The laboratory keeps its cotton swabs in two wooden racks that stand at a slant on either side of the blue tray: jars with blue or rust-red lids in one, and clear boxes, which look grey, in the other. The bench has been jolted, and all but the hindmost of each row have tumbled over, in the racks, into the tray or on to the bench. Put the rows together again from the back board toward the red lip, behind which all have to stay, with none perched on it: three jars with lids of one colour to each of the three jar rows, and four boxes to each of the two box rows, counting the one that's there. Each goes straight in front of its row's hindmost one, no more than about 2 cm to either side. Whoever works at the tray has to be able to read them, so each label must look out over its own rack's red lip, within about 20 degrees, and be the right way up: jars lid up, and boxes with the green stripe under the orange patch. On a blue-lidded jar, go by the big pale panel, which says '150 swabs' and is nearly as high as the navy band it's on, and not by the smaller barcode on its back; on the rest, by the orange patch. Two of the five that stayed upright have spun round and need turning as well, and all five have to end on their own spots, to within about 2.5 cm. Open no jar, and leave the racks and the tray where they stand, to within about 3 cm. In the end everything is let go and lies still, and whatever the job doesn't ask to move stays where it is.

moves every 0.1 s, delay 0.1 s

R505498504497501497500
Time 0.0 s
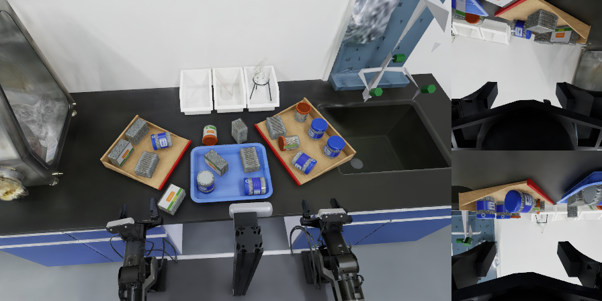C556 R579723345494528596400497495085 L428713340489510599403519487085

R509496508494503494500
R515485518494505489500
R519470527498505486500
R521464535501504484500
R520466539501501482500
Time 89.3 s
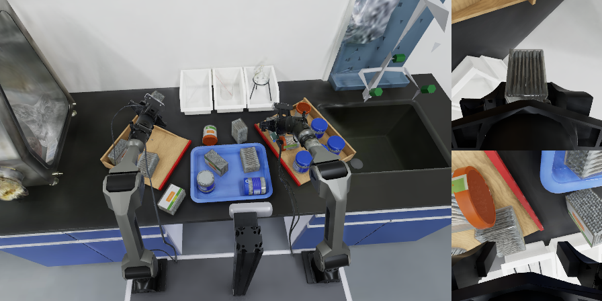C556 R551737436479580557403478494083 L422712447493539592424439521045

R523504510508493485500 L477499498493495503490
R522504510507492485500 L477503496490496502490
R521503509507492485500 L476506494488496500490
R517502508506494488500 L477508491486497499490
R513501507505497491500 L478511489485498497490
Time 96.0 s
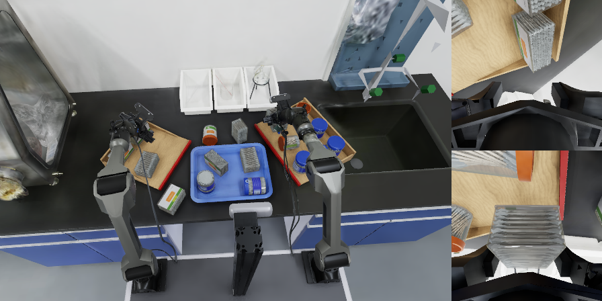C556 R555731447485577562403502474069 L415726432501571570427452549071

R474463483503485500490 L514487500511509518500
R471474477501483501490 L517486500512509518500
R469481472500481501490 L520484500513510519500
R473487475500484501490 L517485501512509517500
R473489473500484501490 L520484501513511517500
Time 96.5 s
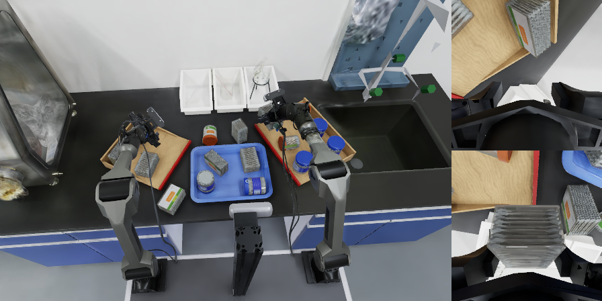C556 R544719438471576558412503452069 L422723430497564577443436551071

R472490470500483502490 L522482500514512517500
R475493474500484502490 L521484501513511515500
R473492472500483503490 L524482500514511514500
R471492469500482503490 L527481499515512514500
R474494472500484503490 L524482499514511512500
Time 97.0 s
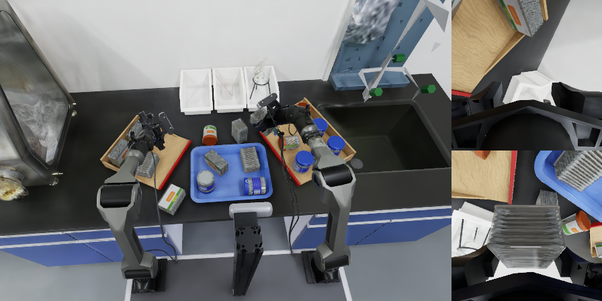C556 R536715427459575552425504434069 L432719427499554584461423550072

R472493470501483504490 L527481498515512512500
R470492467501482505490 L531480496516514512500
R474494471500484505490 L530481497514514510500
R472494469500483506490 L535480496515515510500
R471495466500482507490 L539479493516516510500
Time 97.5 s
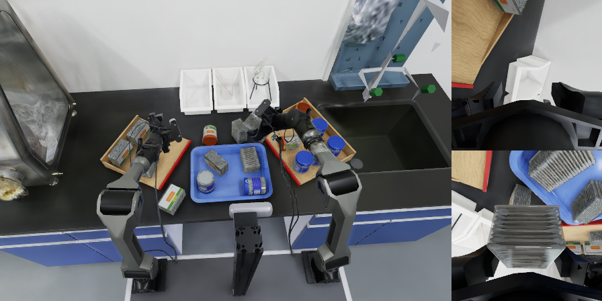C556 R528711417448572546440507420069 L439715424504545589477414545072

R474497469499485506490 L536481494515514509500
R473500466499484507490 L537481491516515509500
R474504465498485507490 L537482490516516508500
R475506465497484507490 L537482489515516508500
R481505474496489507490 L530485494512513506500
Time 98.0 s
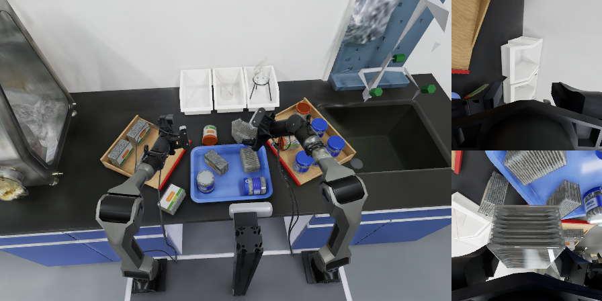C556 R521710405437568537457510410069 L451710420514535593492407536072

R484506478495491507490 L527487494511511504500
R486507481494493507490 L526489494510511504500
R486508481494493506490 L526490493510511504500
R486508481493493506490 L525491494510510504500
R487507483493494506490 L523491495509510503500
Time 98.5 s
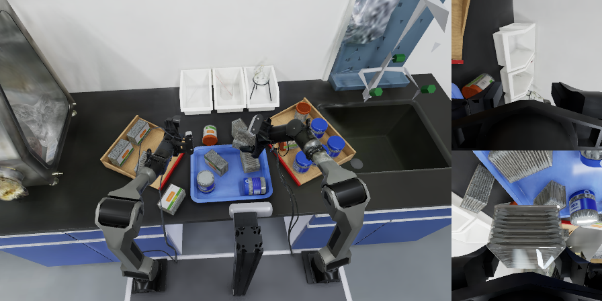C556 R518711399433567532465510407069 L457707417521529593499405530072

R487506484493495507490 L522491496508509503500
R487506484493495507490 L521491496508509502500
R487506484493495507490 L521492496508509502500
R488506484493495506490 L521493496508509502500
R489505486493495506490 L519493497507508502500
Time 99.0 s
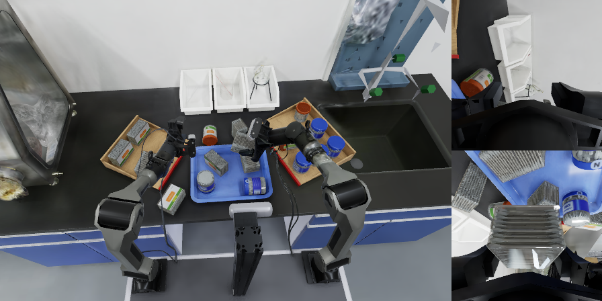C556 R517712396431566530469510405069 L461706415526526593503403526072

R489504488493496506490 L516494498507507501500
R490504490493497506490 L515494499506506501500
R490504490492497506490 L514495500506506501500
R490505490492497506490 L514495500505506501500
R490505490492497506490 L513495500505505501500
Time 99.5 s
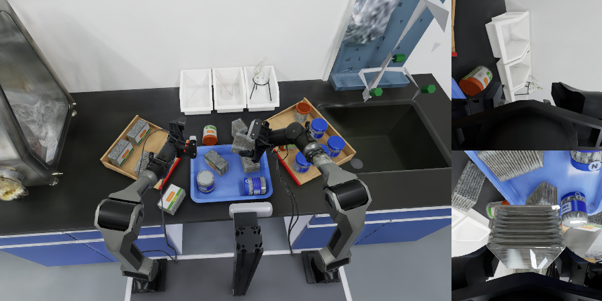C556 R517711395431566529470510405069 L462705414527524593504403524072

R492504492494498505490 L511496501504504500500
R495505495495499503490 L507498501503503500500
R497505498497499502490 L504501501
R498503499 L502502501
L500502501
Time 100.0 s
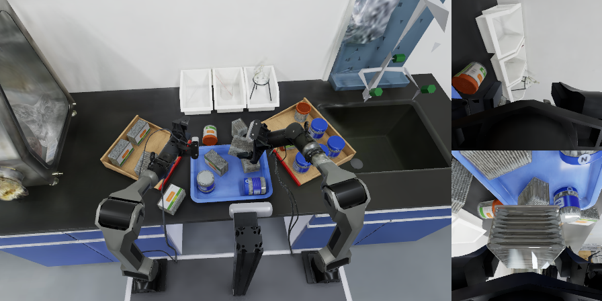C556 R515712393427564524471503404069 L465704414531520593506402520072

hold
hold
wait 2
L511501494502504501500
L522502488504508502500
L532504481505512503500
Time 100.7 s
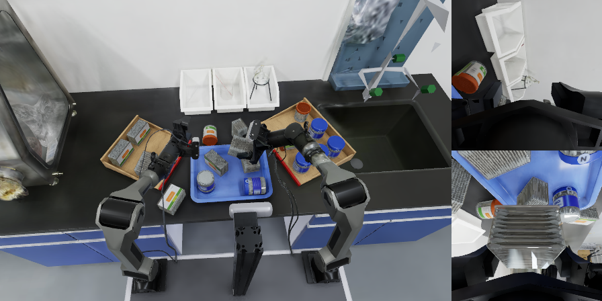C556 R514712393427564524472503404069 L467704414533520592506402519072

L537506477506514505500
L531505479506512505500
L531505478506512504500
L531506476506513503500
L533507473506513503500
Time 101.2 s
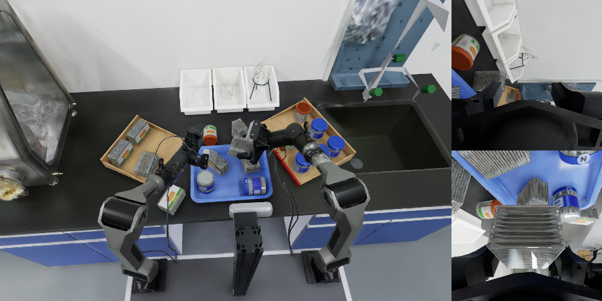C556 R514712393427564524472503404069 L482705405550514585512401508072

L533508471506514503500
L533508469506514503500
L527507474505512503500
L525507474504511503500
L523508474504511502500
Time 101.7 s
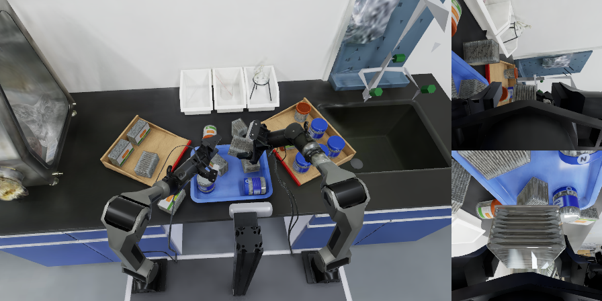C556 R514712393427564524472503404069 L496707394566509575516401498072

L519509476503510501500
L515508480503508501500
L509506488502505501500
L503505495
L507505504
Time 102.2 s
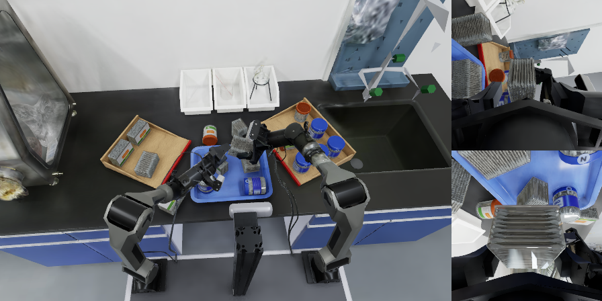C556 R514712393427564524472503404069 L502708387573506568515401493072

L512506511
L510504510
L509503512
L507503514499497501500
L507503514499497501500
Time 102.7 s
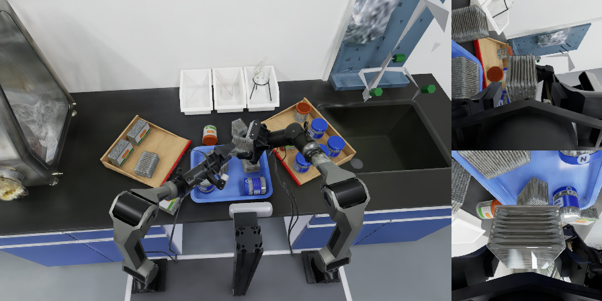C556 R514712393427564524472503404069 L507709389575506566515402491072

L506503513499497501500
L504503512499497501500
L504502511499497501500
L502502509500497501500
L502501509
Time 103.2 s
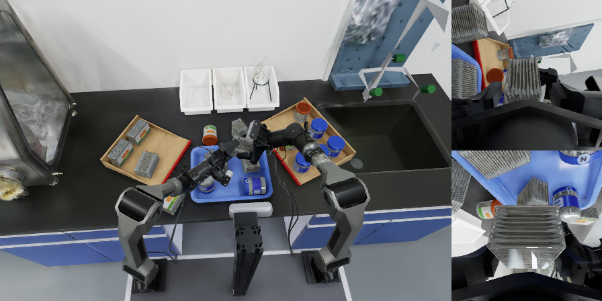C556 R514712393427564524472503404069 L510710392575506566516402492072

L503501509
L501500508
L500500506
L498499505
L498499505
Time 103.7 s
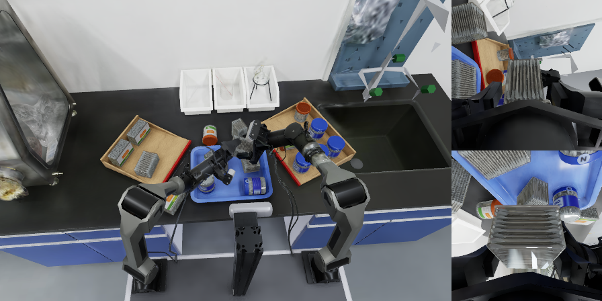C556 R514712393427564524472503404069 L512710394575506566516402492072

L498499505
L498499505
L498500503499498500460
L499500502499499500460
L499500501500499500472
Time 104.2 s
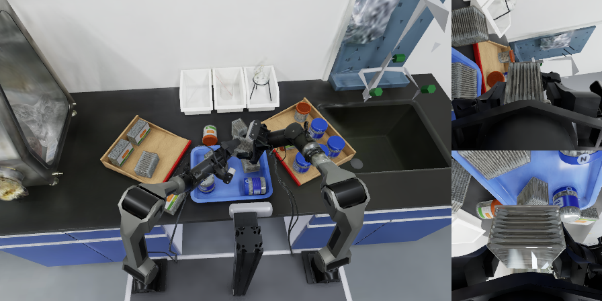C556 R514712393427564524471503404069 L511710395573508568517402493046

L500498500500500500484
L500498500500500500484
L500498500500500500484
hold
hold
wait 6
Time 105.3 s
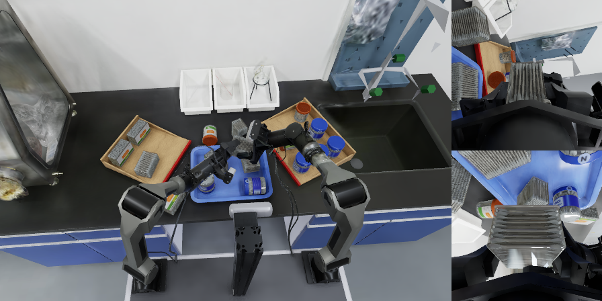C556 R515712393427564524471503404069 L512710395573508568517402493045

R500500500500500500516
R500500500500500500517
R500500500500500500512
L500497499
L500497499
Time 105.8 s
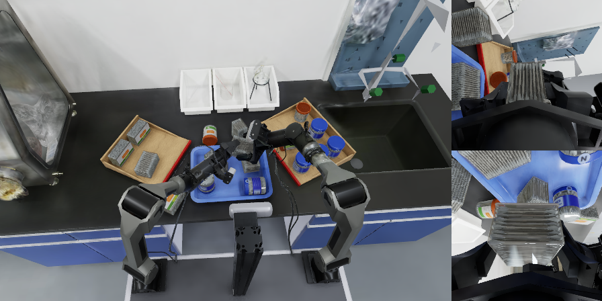C556 R515712393427564524471503404083 L511711395573509568518402494045

L500497499
L500497500
L500498500
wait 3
R506495498
R513490495
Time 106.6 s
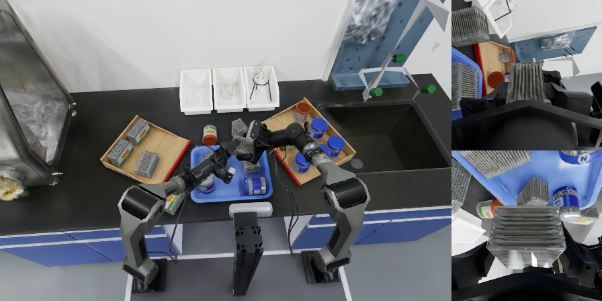C556 R515712393427564524472503404083 L512710395573508568517402493045

R522482492
R529477489
R532472491501501499488
R531469494501502498488
R526471498501503499494
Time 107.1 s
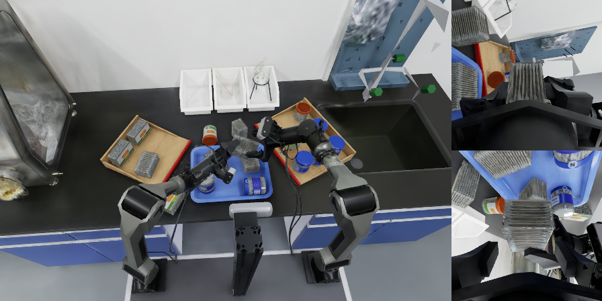C556 R525702390427564525472505404073 L512710395573508568517402493045

R518470511503505499500 L495497507499497499490
R512469523505508499500 L490493514498495499490
R509469530506510498500 L486491519498493499490
R506478538504514498500 L478489527496489498490
R503487545503516499500 L472488532494486498490
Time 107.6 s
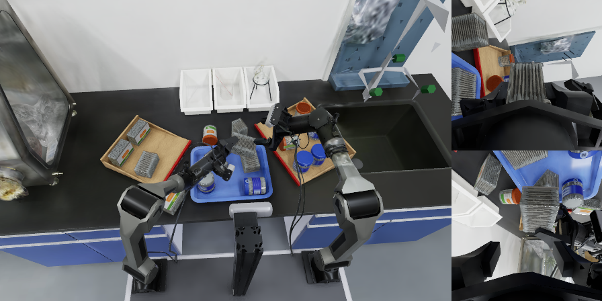C556 R530689397431563535465512407073 L509708399570508571516401495045

R500492546502517500500 L471488532493486497490
R499500545501518500500 L468491533492485497490
R498505543500519500500 L466493532491485497490
R499507541500519500500 L467495531491485497490
R498509543501520501500 L465497530490485496490
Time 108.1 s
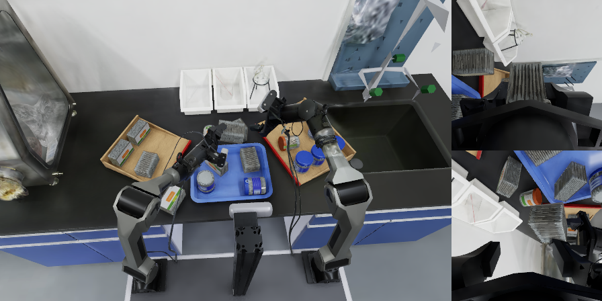C556 R527692411440567545448510415073 L497705412556513582512401507045

R497510544502521502500 L463499529489484495490
R498508541503519502500 L467501526490486496490
R496510540503518502500 L467504524489487496490
R495511540504518502500 L466508523488487496490
R494510538505518502500 L468511521488487496490
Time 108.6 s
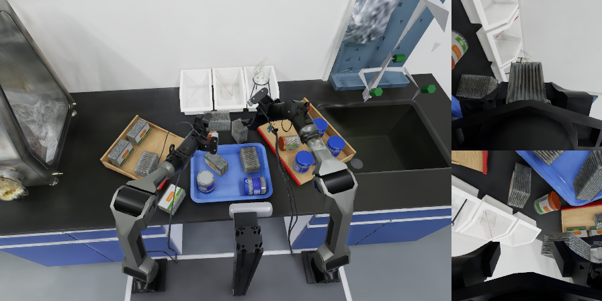C556 R523703423451570551430503429072 L483704422541520589504402520045

R494514533505516501500 L468512519488488496490
R495517528505514501500 L468512517488488495490
R496517525505512500500 L468512516488488495490
R498518521504510499500 L467513515487488495490
R499521516503509498500 L466513514487488494490
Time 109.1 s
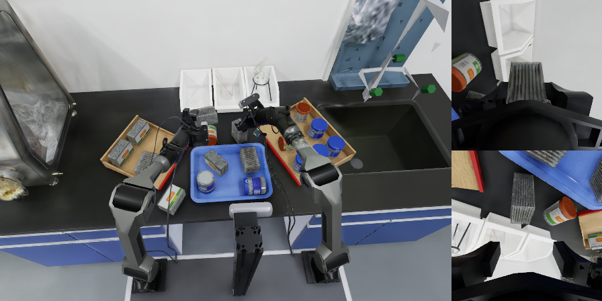C556 R519719430460575553419499441072 L470708429527531591492406534045

R500517514504507498500 L469513512488489494490
R501517512504506498500 L466514512487488494490
R502518511504505497500 L463515512486487493490
R502507511506504497500 L472512508489490496490
R502494512508502498500 L470513506488490495490
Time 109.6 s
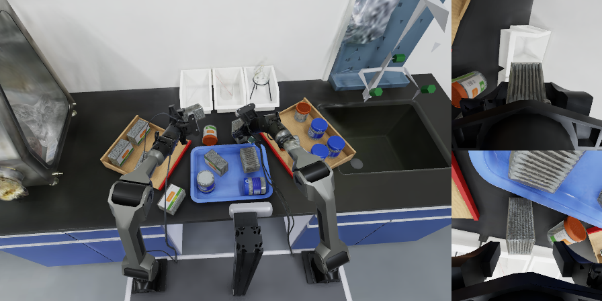C556 R518735429466581548415496447072 L456713434515542589473415545045

R503483513510501499500 L467514506487489494490
R503479513511501499500 L463515505485487491490
R503479513511501499500 L460516504483487489490
R503479512510500499500 L462515501483488488490
R503480510509500499500 L465515499483488488490
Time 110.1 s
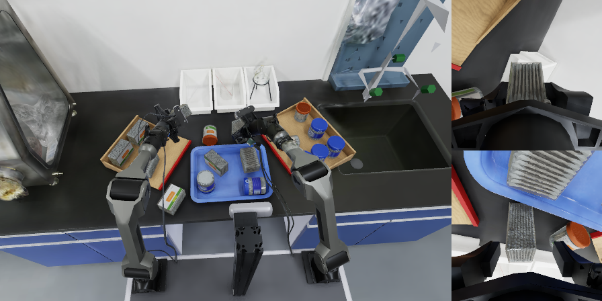C556 R518735430467580551415498448072 L442718436505556583452429551045

R502484507506500499500 L468515497484489488490
R501489505504500500500 L470515496483488487490
R500495503 L472515494483489485490
R499497502 L473515492483489484490
R500497501 L476515489483490484490
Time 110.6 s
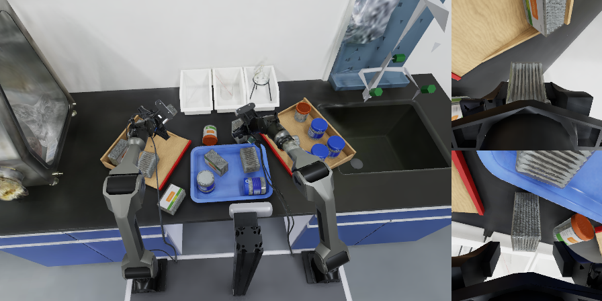C556 R519732432468577554415501448072 L428723436503569572430450552045

R500498501 L478516487482490484490
R500498501 L482517484482491483490
L485517483482492483490
L492513484486496487490
L496512484487498489490
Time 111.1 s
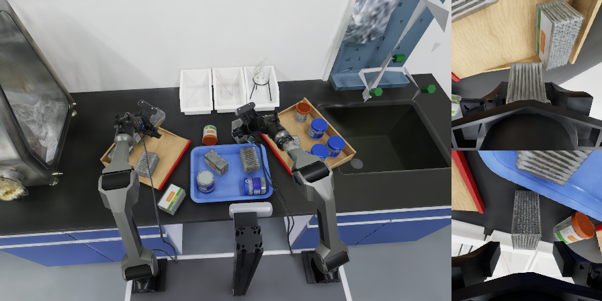C556 R519731432467577555415501448072 L418729433509580560414475545045

L498510484488499490490
L500510484488499490490
L502509484489499491490
L503508483490500491490
L503507483490500491490
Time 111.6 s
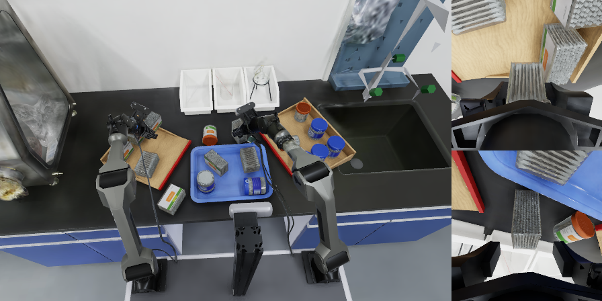C556 R519731432467577555415501448072 L415733431513583554410487542045

L504506483490501491490
L505506483490501492490
L507505484491502493490
L509503486493503494490
L510501487494503495490
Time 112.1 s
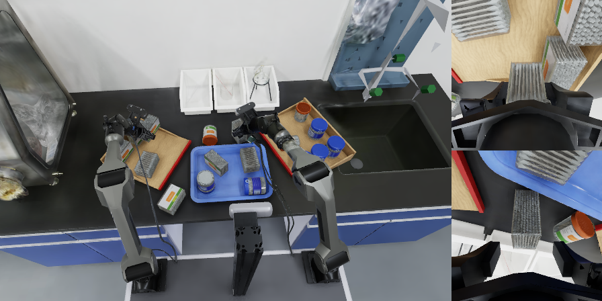C556 R519731432467577555415501448072 L413736430516585550408495539045

L509500487494503496490
L509500487495504496490
L509500487495504496490
L508500488495504497490
L507499491496503498490
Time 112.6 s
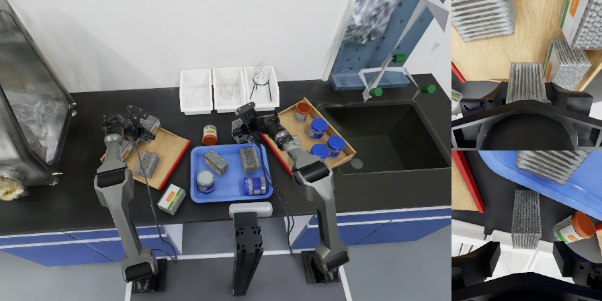C556 R519731432467577555415501448072 L415736428520586548408499540045

L504498494498502499490
L502497497
L501497499
hold
hold
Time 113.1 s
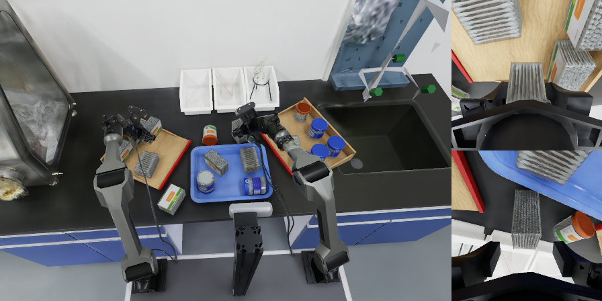C556 R519731432467577555415501448072 L416735427521586546409500542045

L500502499
L500502499
hold
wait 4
R497507505 L498509501
R494514510 L497518501501500500490
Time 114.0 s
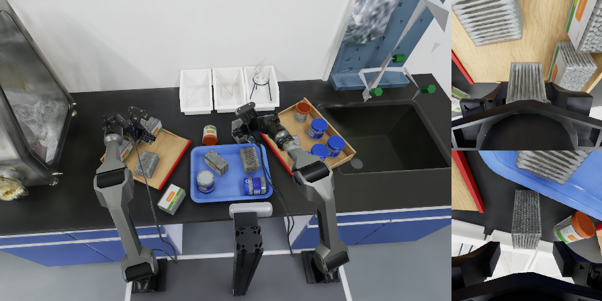C556 R519731433467577555415501448072 L416736426521586546409501542045

R492520514 L495523501502500499490
R491523514 L493526502
R491520513 L493524504
R491516511 L493523505502499500490
R492510508 L495519504
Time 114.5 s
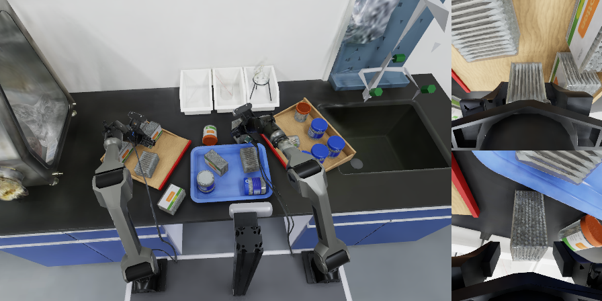C556 R516739438467577555415501448072 L414743426523585547409501542045

R493507505 L496517504
R494504502 L497512503
R495501500 L498509502
R496500499 L499506501
R496499498 L499506501
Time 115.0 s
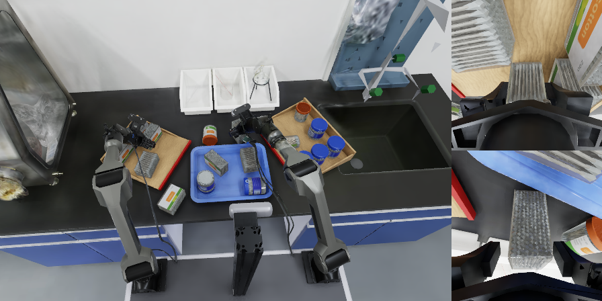C556 R515742440467577555415501448072 L413746427522585548409500542045

R496499498 L499506501499500500514
R496499498 L499505501499500500510
R497499499500500500460 L500503501499500500506
R498499499500500500460
R500500500500500500471
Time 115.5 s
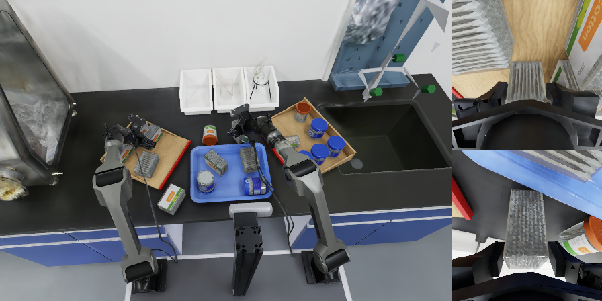C556 R514741440467577555415500448046 L413747427522585548409500542055

R500500500500500499483
R500500500500500499483
R500500500500500500483
L498493494
L496486489
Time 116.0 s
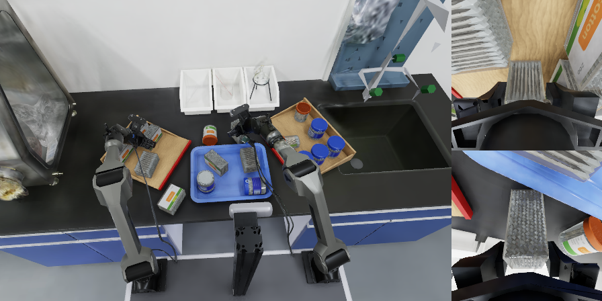C556 R514741440467577555415501448046 L413747427522585548409500541055

L498474484499499499500
L501464480500498497500
R501491500 L518463484499495490517
R501482500 L533467490498492485517
R500475497503498499490 L543475495496490481509
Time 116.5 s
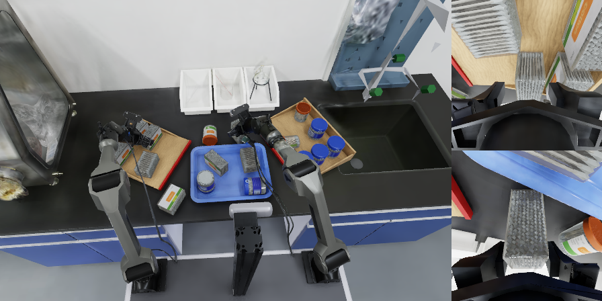C556 R514741440467578554415501447046 L413736423524584549407504538067

R498469496507496497490 L550481497495491480500
R498470496508495497490 L543487498496494483500
R495476495511493495490 L542487497495494483500
R492482495515491495490 L544485497495493482500
R492487496514492495490 L540486496495494484500
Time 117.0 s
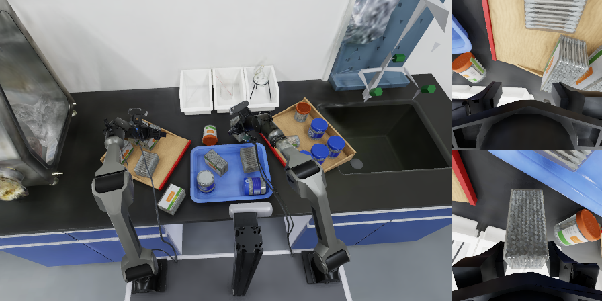C556 R514734437467575558419508443046 L429729424536579550407529523072

R491486497516491495490 L542484495495495484500
R491485496518491495490 L544483494494495482500
R492484498516492496490 L539485494494496484500
R491482497518491495490 L542484493493496483500
R490481496519491495490 L544482492493495482500
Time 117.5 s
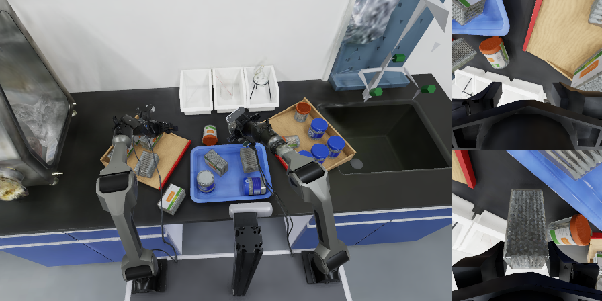C556 R511732434464566565427524436046 L443724424546574549413547512072

R491482497517492496490 L539483492494496484500
R490481497518492496490 L542481491493496483500
R490479495520492496490 L543481489491496482500
R491480496518494498490 L539484489492497484500
R491478495518494498490 L541482488491498483500
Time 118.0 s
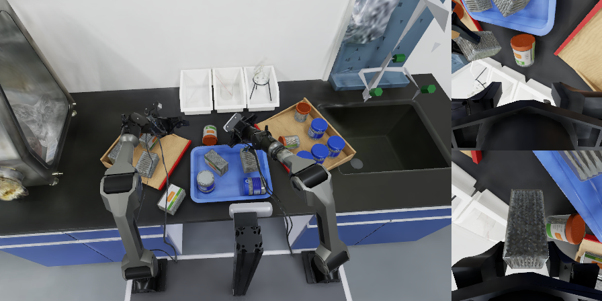C556 R508729431459555573438542434046 L457718423556567548423564500072

R490477494520493498490 L543480487490497482500
R492479495518493498490 L537483487491498484500
R490477492519493498490 L539480486491498483500
R489475490520493498490 L541478484489498482500
R490477491518494498490 L536481485490499484500
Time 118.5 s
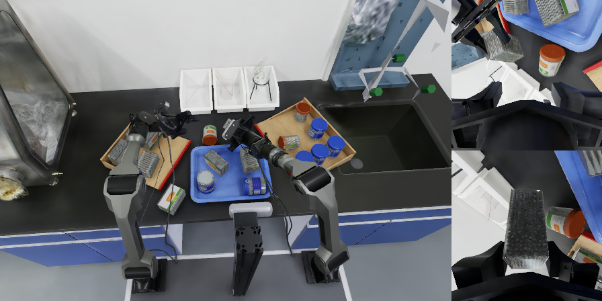C556 R506725428455542579446557438046 L470712420565561546437577488072

R489475489520493498490 L539480483489500484500
R489473486522493498490 L540478482488500483500
R491476490519495499490 L533481484490500485500
R490474487521494499490 L531480484491500486500
R491473484522494499490 L529480484492501487500
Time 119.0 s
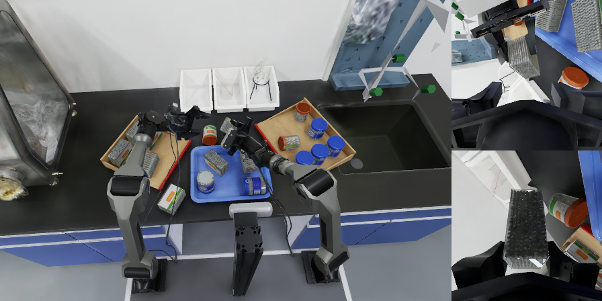C556 R503719423449527581454572447046 L481706417573554542451584476072

R492477487518495499490 L524485486493501489500
R492477486518495499490 L518489489495502492500
R493478486517495500490 L512493491497502494500
R493479486517496500490 L509495492497503495500
R493480488515496500490 L509495492498503495500
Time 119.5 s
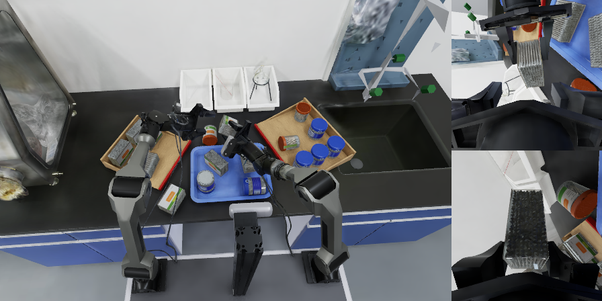C556 R502715419445515582459581458046 L485703416575552541456585472072

R494482490513497501490 L509495493498503496500
R496483490512497501490 L508495494498502496500
R496484490511497501490 L507496494499502497500
R496485490511497501490 L505497496499502498500
R495485490511497501490 L503499497
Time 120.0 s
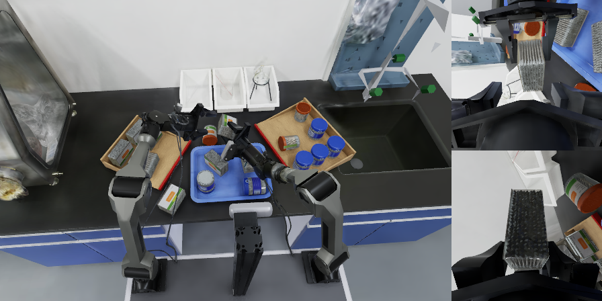C556 R501711415442506581461586466046 L487702414578550539459587471072

R495487492509498502490 L502500498
R496489495507498502490
R497490497506499502490
R498491498505499502490
R498492498505499502490
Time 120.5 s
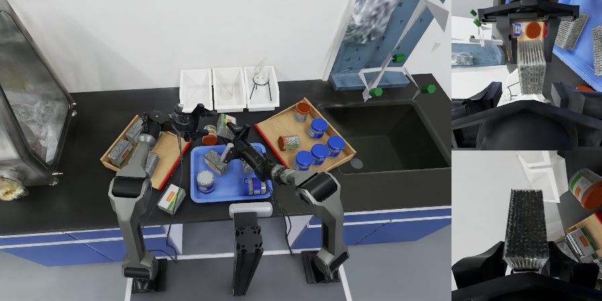C556 R500710414441503581463587469046 L488702414578550538459587471072

R498492497505499502490
R498493498504499502490
R498496499
hold
hold
